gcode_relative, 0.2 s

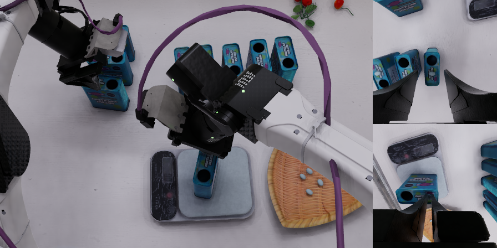R 256 20 143, 7 39 -92, 98 -20 -1, 8. L 410 225 134, -8 -59 -80, -99 13 0, 55. Camera 1 13 855, 39 5 -92, 4 -100 -4

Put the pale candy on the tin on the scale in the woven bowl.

T1 G91 G1 X-0.3 Y-6.4 Z19.3 A-0.2 B-0.3 C-1.3 S2.2
T2 G91 G1 X0.0 Y0.0 Z0.0 A0.0 B0.0 C0.0 S53.9
